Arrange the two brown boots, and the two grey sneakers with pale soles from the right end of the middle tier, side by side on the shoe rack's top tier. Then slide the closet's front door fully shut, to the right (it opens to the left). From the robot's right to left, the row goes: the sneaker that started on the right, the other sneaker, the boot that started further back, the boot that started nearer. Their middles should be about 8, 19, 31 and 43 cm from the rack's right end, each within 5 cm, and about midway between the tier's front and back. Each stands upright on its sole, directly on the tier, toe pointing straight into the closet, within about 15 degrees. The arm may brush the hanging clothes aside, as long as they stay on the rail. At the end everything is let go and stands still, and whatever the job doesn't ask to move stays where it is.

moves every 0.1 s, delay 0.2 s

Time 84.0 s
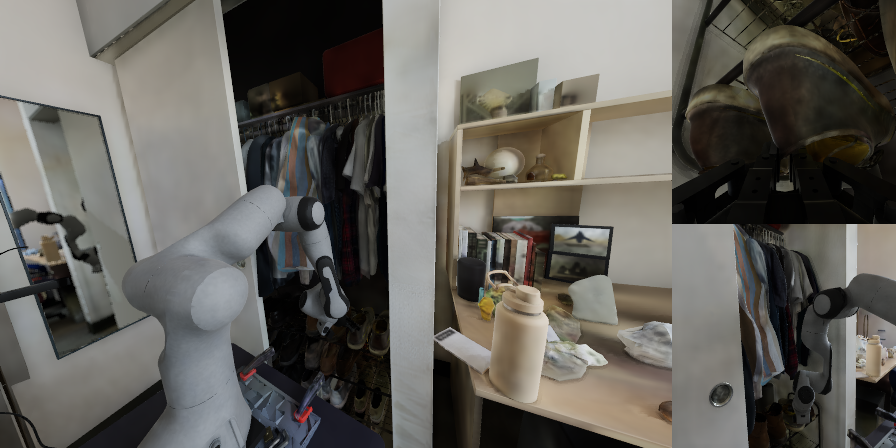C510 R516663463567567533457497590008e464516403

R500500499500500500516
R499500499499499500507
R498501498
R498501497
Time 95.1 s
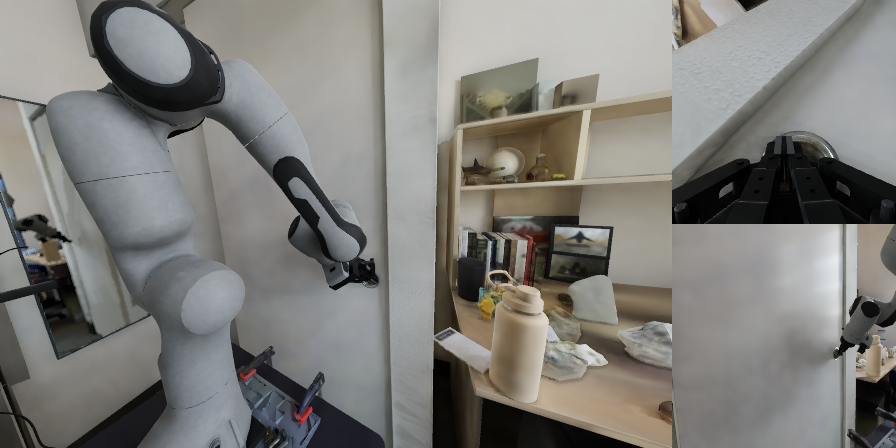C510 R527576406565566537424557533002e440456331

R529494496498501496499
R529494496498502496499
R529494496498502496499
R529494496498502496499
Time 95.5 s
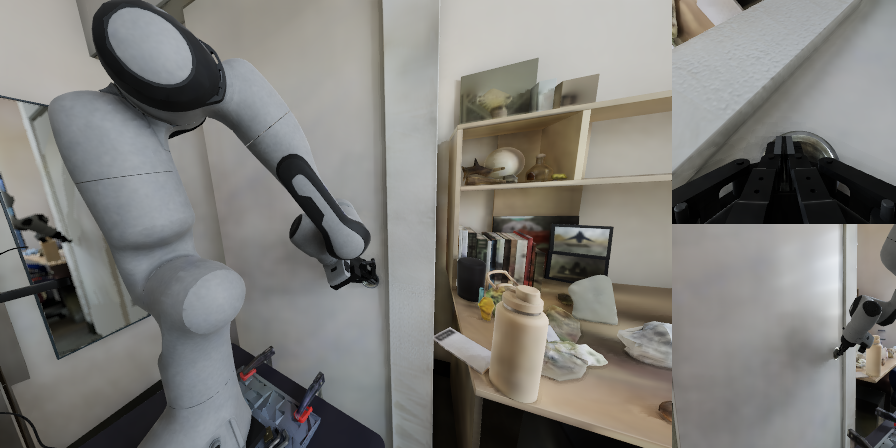C510 R527576406564566538424556532002e440456331

R529494496498502496499
R529494496498502496499
R529494496498502496499
R529494496498502496499
R529494496498502496499
R529494496498502496499
R529494496498502496499
R529494496498502496499
R500500500500500500499
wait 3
R492497494
R485495488
R475486477500500500540
R466477466499499500540
R455468459499498500540
R449461457500498499540
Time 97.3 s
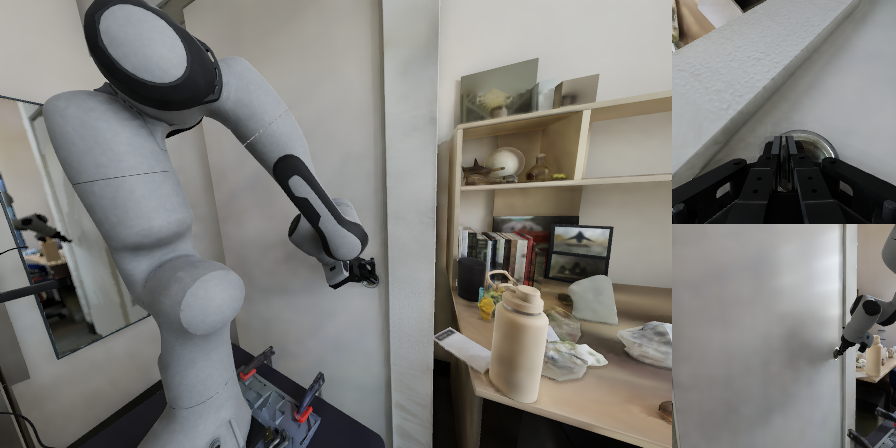C510 R525575404565567537424555533015e435457328

R451463463501497499540
R454469470500497498540
R464482479500497498540e437514484
R473493486499497499533
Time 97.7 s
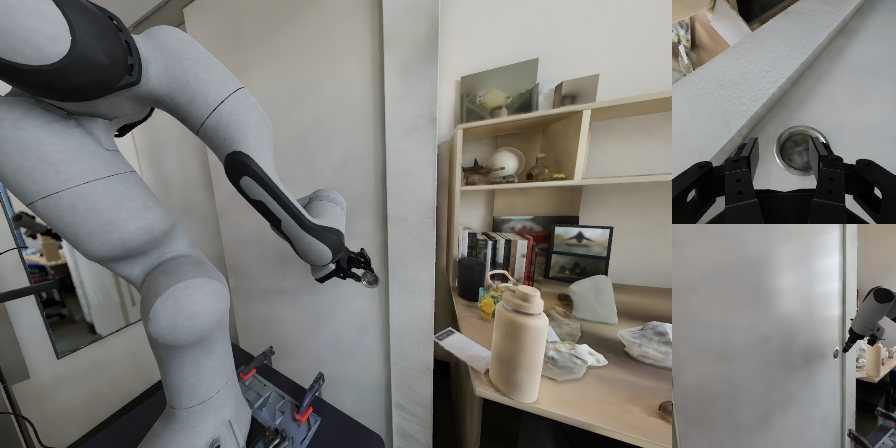C510 R516563395565566537424555535057e419458318

R479501491499497500524
R483505493499497501515
R484506494499497502505
R485505494499497502500
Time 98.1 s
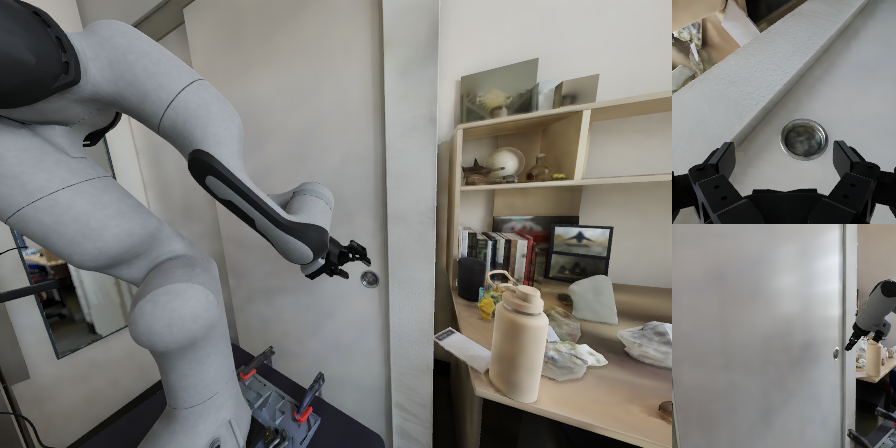C510 R514561393566565537425557534085e411460316

R487504495499497501500
R491501496
R495499498
R498498499
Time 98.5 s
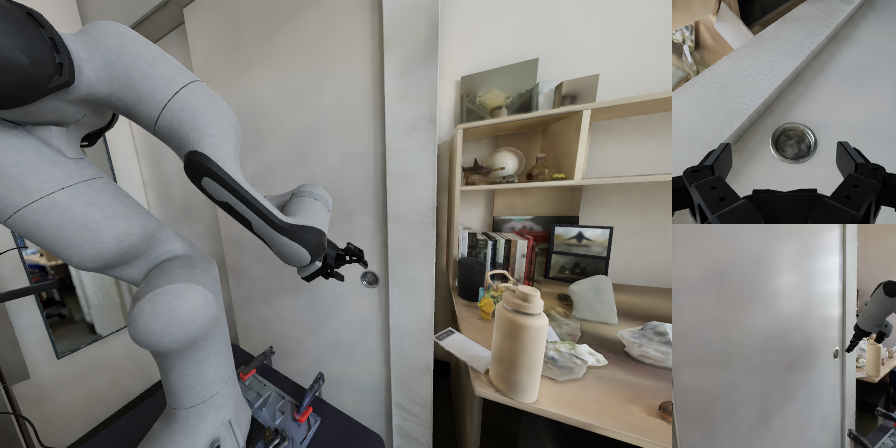C510 R511563392565566538424556532085e409460315

hold
hold
hold
R501502500
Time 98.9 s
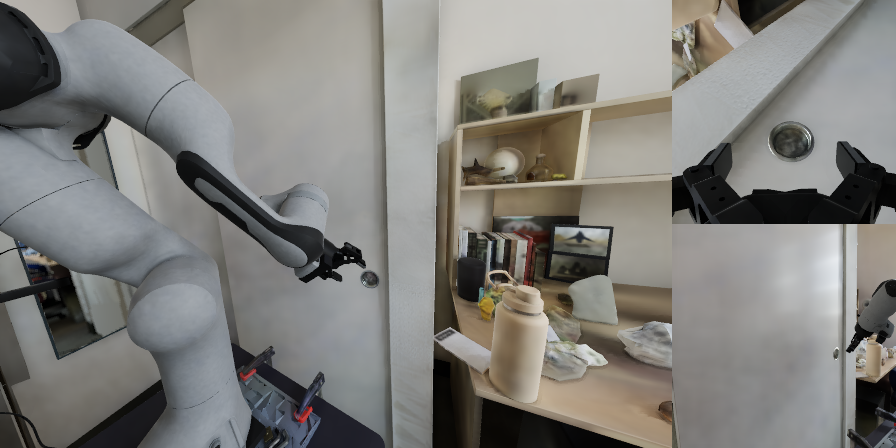C510 R510562392565566538424556532085e408461314

R501502500
R501502500
R501501501
R501501501
R501501501
R501501501
R501501501
R501501501
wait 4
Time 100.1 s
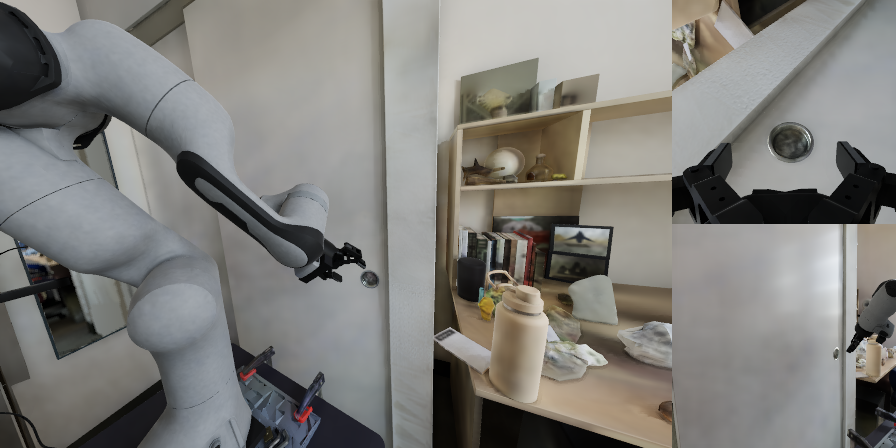C510 R510562391565566538424556532085e408461315

R502499501
R502499501
R502499501
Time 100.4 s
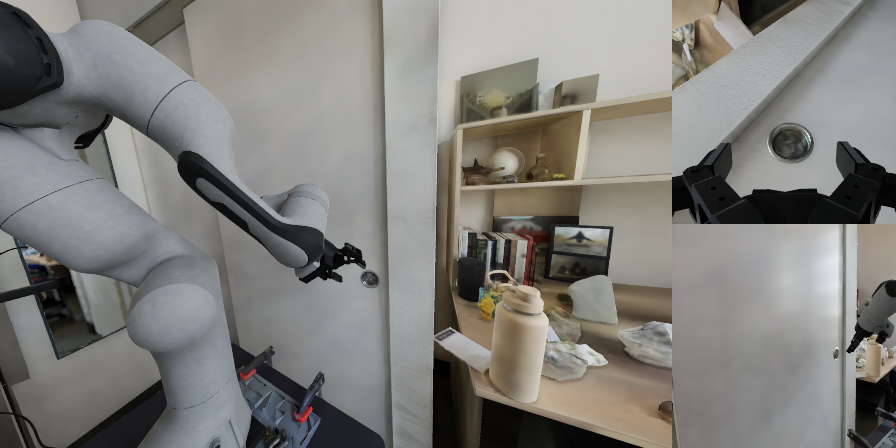C510 R510562392565566538424556532085e408461315

done
